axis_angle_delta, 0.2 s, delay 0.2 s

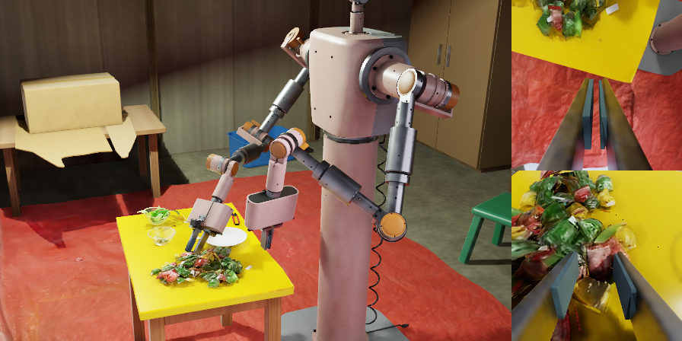R 554 42 24, 58 41 -70, 48 -87 -11, 31. L 417 314 149, 5 -20 -98, -97 -23 0, 4. Camera 938 1682 893, -32 -88 -34, -94 34 0

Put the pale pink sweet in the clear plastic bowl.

right position: 0.4 -0.1 -0.4; rotation: -0.05 -0.11 0.99 0.4; gripper: 2.2
left rotation: 0.92 -0.04 0.39 0.1; gripper: 0.3
